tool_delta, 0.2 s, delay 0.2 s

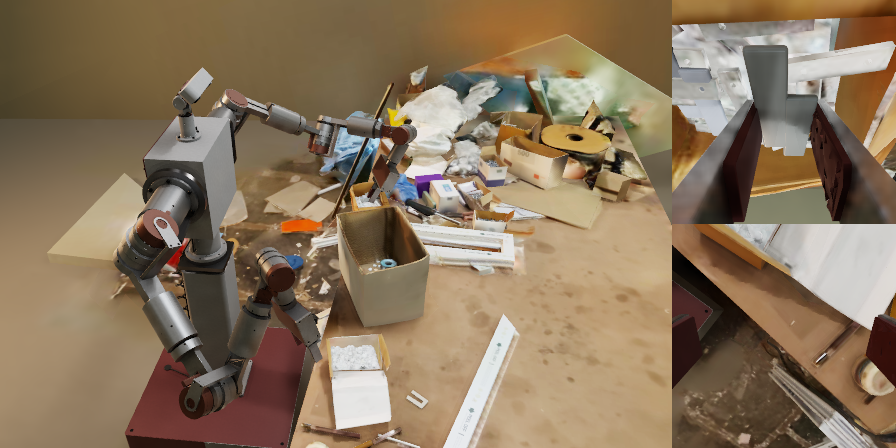R -72 1135 1087, 29 96 -2, 54 -18 -82, 84. L 139 1224 1972, -44 90 -8, 18 0 -98, 24. Camera 1311, 0 56 83, 100 0 0

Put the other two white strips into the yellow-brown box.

R500500500 L504498511501498501476
